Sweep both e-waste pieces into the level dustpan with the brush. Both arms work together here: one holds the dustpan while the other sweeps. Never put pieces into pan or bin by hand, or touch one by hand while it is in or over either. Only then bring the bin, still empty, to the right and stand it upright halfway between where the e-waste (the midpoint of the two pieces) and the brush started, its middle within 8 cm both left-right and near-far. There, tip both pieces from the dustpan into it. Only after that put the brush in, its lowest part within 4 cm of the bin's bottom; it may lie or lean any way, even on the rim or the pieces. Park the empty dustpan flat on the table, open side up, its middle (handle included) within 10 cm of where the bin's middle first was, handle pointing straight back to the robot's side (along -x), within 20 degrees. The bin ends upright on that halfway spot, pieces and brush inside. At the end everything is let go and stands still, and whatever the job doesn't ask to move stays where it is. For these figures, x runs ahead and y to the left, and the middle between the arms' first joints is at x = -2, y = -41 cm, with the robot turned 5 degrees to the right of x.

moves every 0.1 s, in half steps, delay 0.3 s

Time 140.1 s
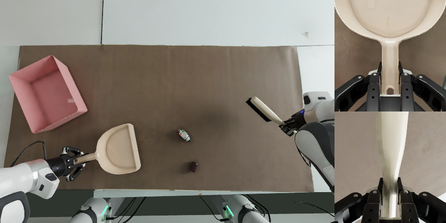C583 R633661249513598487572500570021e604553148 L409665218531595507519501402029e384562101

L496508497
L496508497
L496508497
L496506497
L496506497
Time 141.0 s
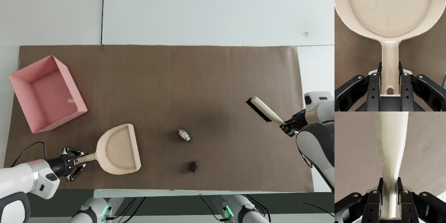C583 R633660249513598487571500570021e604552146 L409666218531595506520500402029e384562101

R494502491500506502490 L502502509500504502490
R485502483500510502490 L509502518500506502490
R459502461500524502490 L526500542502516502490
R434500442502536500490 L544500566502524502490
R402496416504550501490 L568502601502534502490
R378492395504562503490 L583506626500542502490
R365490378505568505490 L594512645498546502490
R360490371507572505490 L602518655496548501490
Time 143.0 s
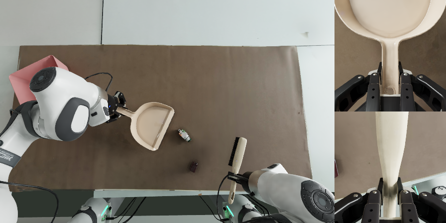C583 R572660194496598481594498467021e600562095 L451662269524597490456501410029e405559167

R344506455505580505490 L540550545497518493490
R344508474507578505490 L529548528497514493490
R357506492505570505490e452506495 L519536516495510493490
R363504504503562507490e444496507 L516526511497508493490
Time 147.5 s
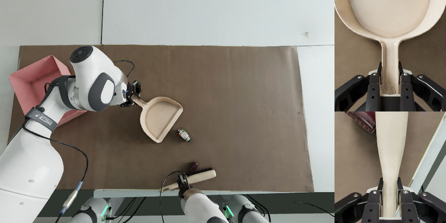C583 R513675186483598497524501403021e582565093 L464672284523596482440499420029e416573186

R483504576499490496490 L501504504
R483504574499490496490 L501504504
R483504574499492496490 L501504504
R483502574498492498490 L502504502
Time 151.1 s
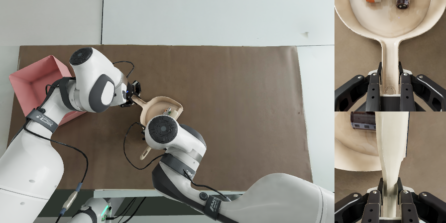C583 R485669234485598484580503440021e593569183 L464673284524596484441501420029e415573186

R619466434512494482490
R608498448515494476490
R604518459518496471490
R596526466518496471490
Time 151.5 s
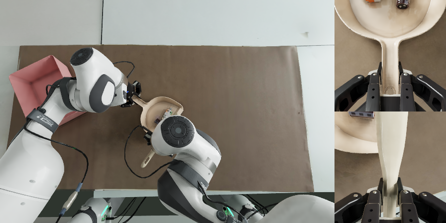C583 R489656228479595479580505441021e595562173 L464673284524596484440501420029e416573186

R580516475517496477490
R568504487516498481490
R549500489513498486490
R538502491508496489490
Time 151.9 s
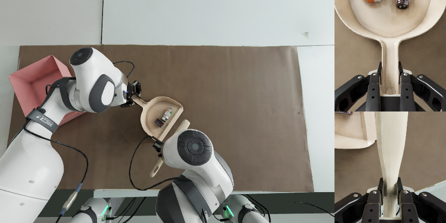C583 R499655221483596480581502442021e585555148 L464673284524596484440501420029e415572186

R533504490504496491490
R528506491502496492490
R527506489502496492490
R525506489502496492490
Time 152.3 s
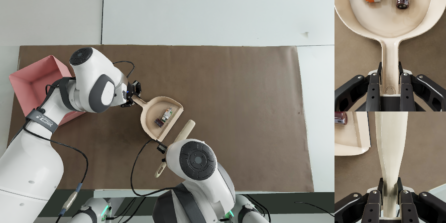C583 R502654221487598485581502441021e578555137 L464673284524596484440501420029e415572186

R525506489502496492490
R525506489502496492490
R525506489502496492490
R525506489502496492490
R522504492503496493490
R517502495505496495490
R511500496505498495490
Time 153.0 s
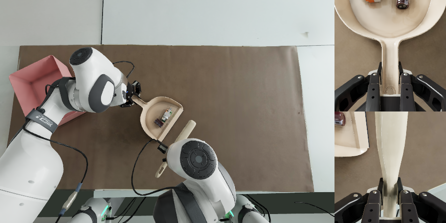C583 R503655220487598484581501441021e578555137 L464673284524596483440501420029e415572186

R507500497
R505500497
R504500499
hold
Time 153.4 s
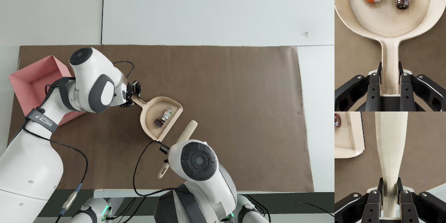C583 R505655220489598485582500442021e578555135 L464673284523596483440501420029e415572186

hold
hold
hold
hold
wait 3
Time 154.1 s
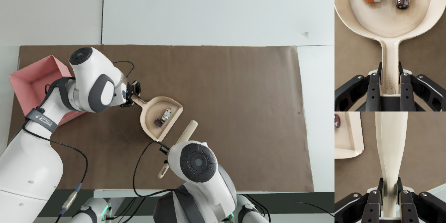C583 R506655220490598485582500442021e577555135 L464673284523596484441501420029e415572186

hold
hold
hold
hold
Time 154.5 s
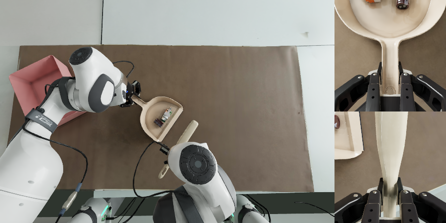C583 R506655220491599486582500443021e577555133 L464673284523596484441501420029e415572186

R510500500500498502490 L502506500
R522500502500494502490 L502512500
R556500507500488500490 L502512500502500500524
R586502511500482500490 L500512502502500500524
R622502512500476500490 L500512502502500500524
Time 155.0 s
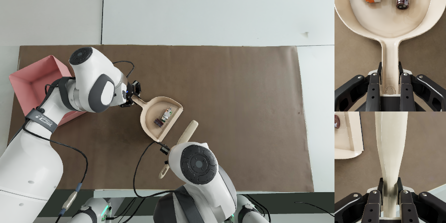C583 R506655219490599486582500443021e577555133 L464673284523596483440501420029e415572186

R649504511502470500490 L500512502502500500516
R666506506502468498490 L500502502
R671508501502466498490 L498490502
R673510493501466496490 L498458502
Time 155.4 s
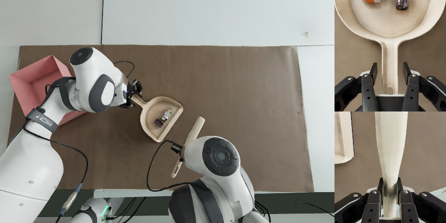C583 R520654222491598484588501452021e577555129 L464673284523596483440501420052e415572186

R674512487501464496490 L498426502
R679516482501464494490 L474392499498486502500
R683518479500462490490 L447372498496474501500
R687520473498462489490 L407402496493456503500
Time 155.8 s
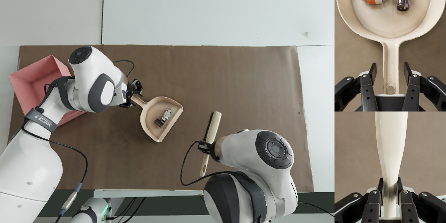C583 R542653224491598484594503466021e578556123 L465672284524596484440501420053e415572185

R685520469498462489490 L377438494491442504500
R684520465498462489490 L361478491489432506500
R687518461496462489490e519498485 L359504483489428506500
R688518457496462489490e516498489 L361514479489426504500
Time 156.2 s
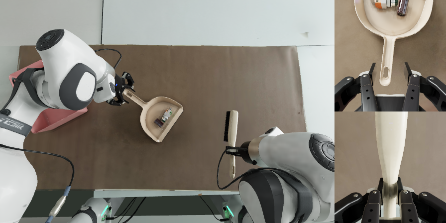C583 R571653222492598485599506487021e579556117 L458653285525596486453499412053e411568181

R686520455496464489490 L365514480491426504500
R683522452496464489490 L367512482491426504500
R683522450496464489490 L369508484493426505500
R684522446496464489490 L368508486493424505500
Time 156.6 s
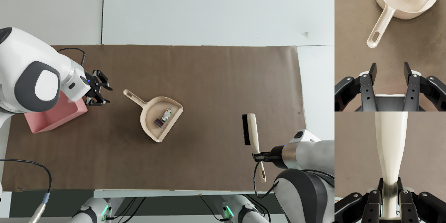C583 R594653218495599484600506504021e582557114 L438650286526596488484492402053e405564177

R684520444496464489490 L368508488493424505500
R677520441496466489490 L368508488493426505495
R671520440496466489490 L366508488493426505495
R652520444494470489490 L365508490493426505495
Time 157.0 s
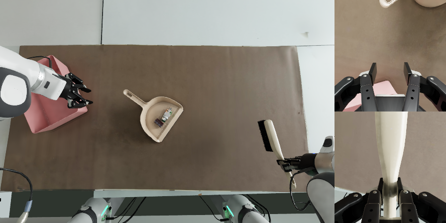C583 R623653210498599485597506524021e583557112 L415651284527596493529485405053e399561172

R637520447492472488490e525490517 L367508490495426507500
R612522457492478490490e527490519 L367508490495426507500
R595522464492480490490 L369508491493426507500
R572524475489486492490 L369506491493426507500
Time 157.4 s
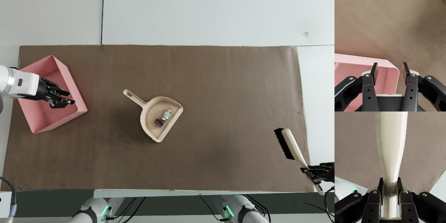C583 R647653202501599487592504539021e585556112 L393651284525597498563482425048e395560170

R558526483488488489490 L367506494493424507500
R545526488488492489490 L364508498493424507500
R538526493487494491490 L361510501493426507500
R532526494487496491490 L358512505492426509500
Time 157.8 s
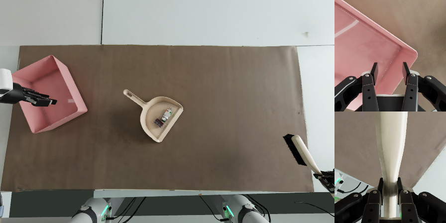C583 R657653198502599489588503547021e586556111 L376651283523597501585481451048e392560169

R532526494487498491490 L357512511490426510500
R532526494487498491490 L360516515490428510500
R532526494487498491490 L366516517490432510500
R532526494487498491490 L380526517490440508500
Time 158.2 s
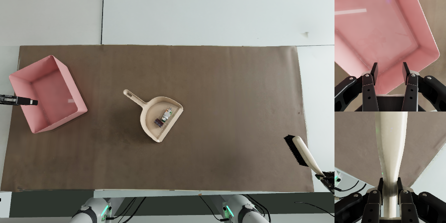C583 R659653197503599490587502549021e587556111 L355650280520598505598481489048e389560169

R532526494487498491490 L395536516491446506500
R532526494487498491490 L424548516493460503500
R525526495487498493490 L448558516496472501500e485530546
R516524499491500496490 L472554519500484500500e489522535
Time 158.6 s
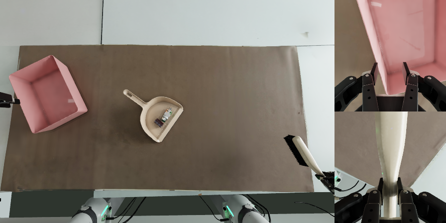C583 R659653197503599489587502549021e587556111 L333651279513599506595486529048e387563175

R510516502492502498490 L486544522502490498500
R506508501 L492528521504496499500
R504502501 L496516520506496499500
R504500503 L496510520506498499500
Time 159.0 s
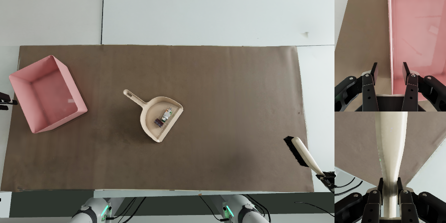C583 R662656196506599486587502550021e588555113 L326658279510599503590490543048e385566180

R504498503 L496510520506498499500
R504498503 L497510518507498497500
R504498503 L497510518507498497500
R506498503 L497510518507498497500
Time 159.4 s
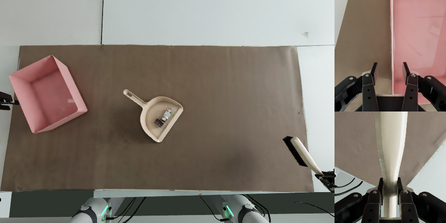C583 R662656196506599485587502550021e588555114 L325659279510599502590490543048e385566181

R506498503 L497510518507498497500
R504500503 L497510518507498497500
R504500503 L497510516
R504500501 L496510511
R504500501 L497506507
R504500501 L499502506
L499500506
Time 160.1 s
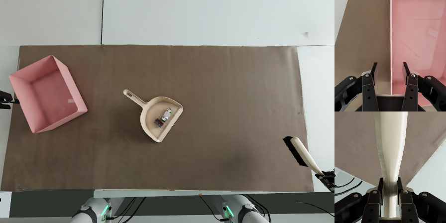C583 R662656196506599485587502550021e588555114 L325660281511599504589488545048e385567181

L499500504
L499500504
L499500504
L499500504
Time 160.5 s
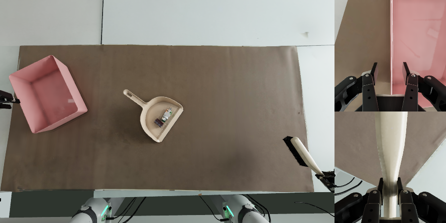C583 R662656196506599485587502550021e588555115 L325661281511599505588488545048e385567181

L499500504
L499500504
hold
hold
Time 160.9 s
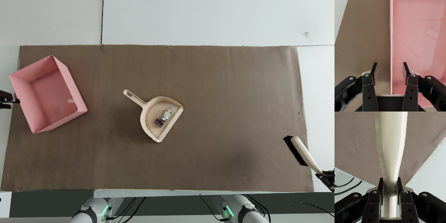C583 R663656196507599484587502549021e589555116 L325661281511599505588488545048e385567181

hold
hold
hold
hold
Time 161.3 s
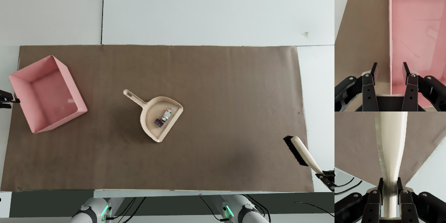C583 R663656196507598484587502549021e589555116 L325660281511599505589488544048e385567182

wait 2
L500508500500500500495
L500514500500500500495
L502534500500500500493
L504550499
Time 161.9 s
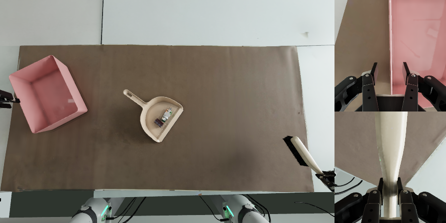C583 R663656196506598484587503549021e589555116 L325661282511599505589488544048e384567182

L509560498
L511562496
L509548494
L510532492
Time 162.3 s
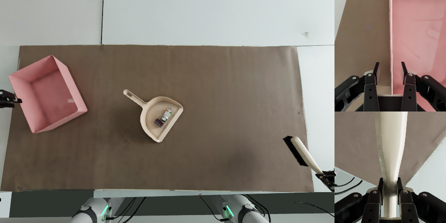C583 R663656196506598484587503549021e589555116 L325665283511599505589488544041e385568184

L508516491500498500488
L508506491500498500488
L508502491500498498477
L508502491500498498488
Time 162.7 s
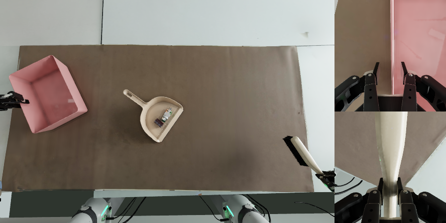C583 R663656196506598484587503549021e589555116 L325672283510599505589489544041e385570186

L508502491500498498471
L508502491500500500482
L510504492500500500483
L508504491
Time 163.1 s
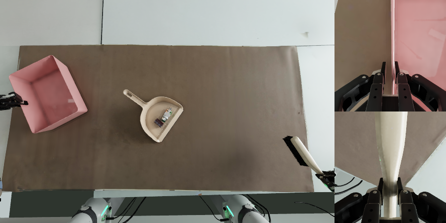C583 R663656196506598484587503549021e589555116 L325672283510599505589489544018e385570186

L508504491500500500495
L508504491500500500495
L508494491
L508484491
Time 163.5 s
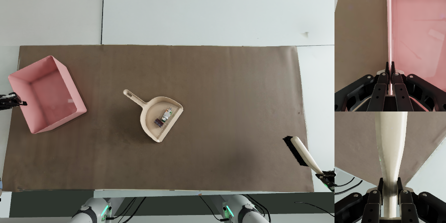C583 R663656196506598484587502549021e589555116 L325672283510599505589489544005e385570186

L508452491
L508422491
L508384489
L507356483
L507352477
L507358473496496501495
L507382473494494501495
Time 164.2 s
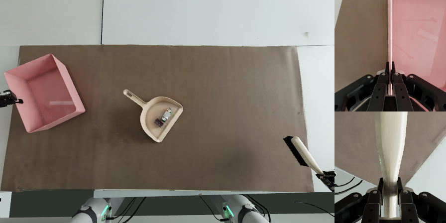C583 R663656196507598484587502549021e589555116 L325665285511599507589487543005e385569185

L507404473493494503495
L505430474491494502495
L503448474491494502495
L503464474491494502495
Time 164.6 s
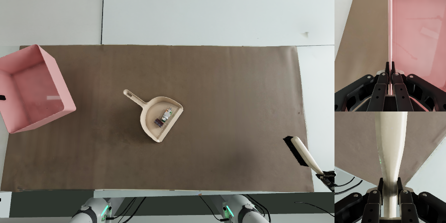C583 R663656196507598484587502549021e589555116 L326647285512599508590486541005e384566181

L501474474491494504495
L499478473493492505495
L499480473493492505495
L501478474493492503495
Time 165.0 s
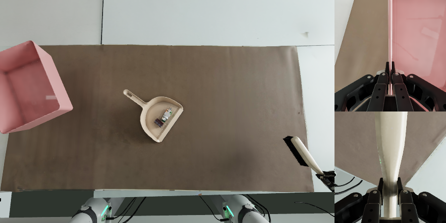C583 R663656196507598484587502549021e589555116 L326642285513599508590485541005e384566180

L501478476493494503495
L501478476493494503495
L501478476493494503495
L501478476493494503495
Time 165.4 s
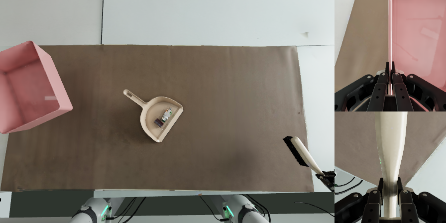C583 R663656196506598484587502549021e589555116 L326642285512599508590486542005e384566180

L501478476493494503495
L502480478493494503495
L505484483
L506490489
L505496493
L507500495
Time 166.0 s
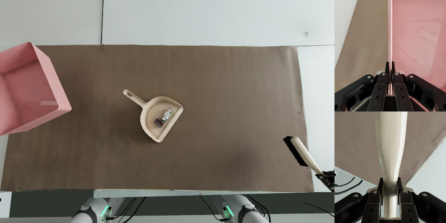C583 R663656196506598484587502549021e589555116 L325640283511599506589488544005e384566179

L507500495
L507500497
L505500497
L505500497
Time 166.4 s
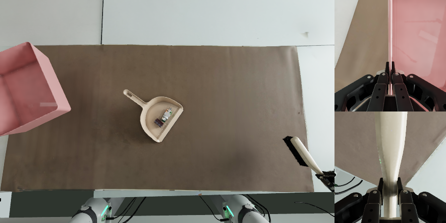C583 R663656196506598484587502549021e589555116 L325639282511599505589488545005e384565179

L503500496
L505500497
L503500496
L503500496
L503500496
L503500496
L503500496
L516498493
L526498491
L559494481
L587492474
L623488463
L649484458506500499495
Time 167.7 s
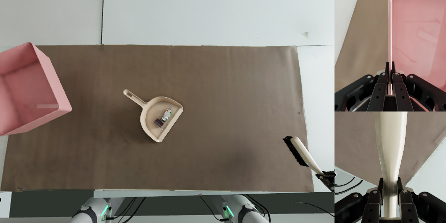C583 R662656196506598484587502549021e589555116 L328639282510599504589489545005e385564177

L666482453509500498495
L675482449509500498495
L675482447509500498495
L671482448509500498495
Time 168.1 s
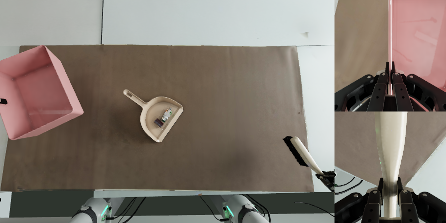C583 R662656196506598484587502549021e589555116 L344636278509600501588491546005e388560168

L668484451508500500495
L666486453508500500495
L663490457508500500495
L663492459510500500495
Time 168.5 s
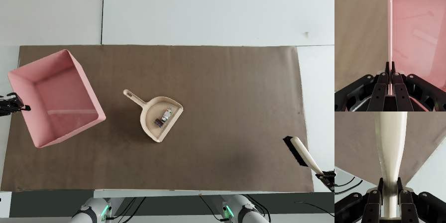C583 R662656196506598484587502549021e589555116 L371633270510599501588490546005e388555152

L661494458510500500495
L663494460508498500495
L663496460508498500495
L662496462508498500495
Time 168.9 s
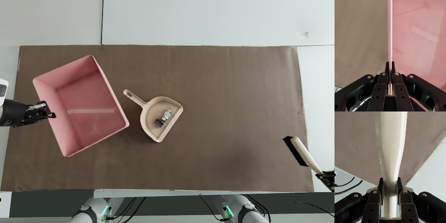C583 R663656196507598484587502549021e589555116 L397631262510599502588490546005e388554141

L662500464508498500495
L664502465508498500495
L665504467507498497495
L667506468507498495495
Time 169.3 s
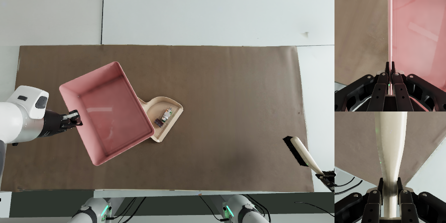C583 R663656196507598484587502549021e589555116 L423631255509600502588491546005e389553136

L669510468505498495495
L673514471503498494495
L678520474503498493495
L683522479502498492495
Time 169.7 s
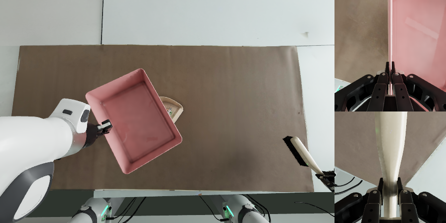C583 R663656196507598484587502549021e589555116 L447631247507600504588492546005e392553135

L689520484500498492495
L693518485498498491495
L694518487498498491495
L696520487497498493495
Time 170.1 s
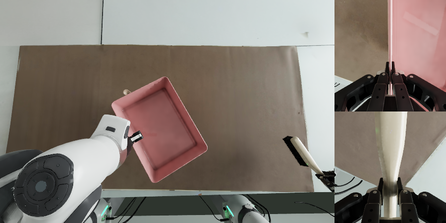C583 R663656196507598484587502549021e589555116 L471633238506600506588491547005e396553137

L696520487499498494495
L696520487
L696522489
L696524489
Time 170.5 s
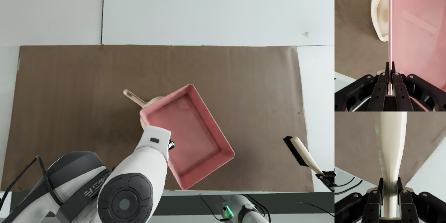C583 R663656196507598484587502549021e589555116 L496635231507600506588491547005e404554145

L683534491
L671544493
L643564499496498497495
L620580503e583564575
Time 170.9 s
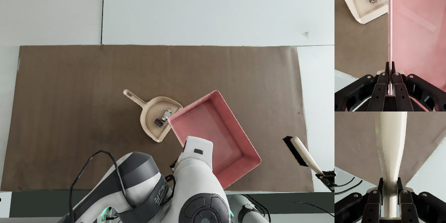C583 R663656196507598484587502549021e589555116 L522638224508599507587490547005e416558154

L583598512e563554563
L558608517
L539604522497498493495
L526596523499498494495
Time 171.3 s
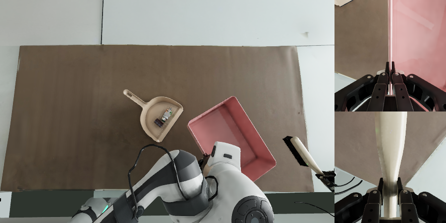C583 R663656196507598484587502549021e589555116 L538645221507599507588490547005e427564162

L519578520499498494495
L515562515499498494495
L513552515499498494495
L511546516502498492495
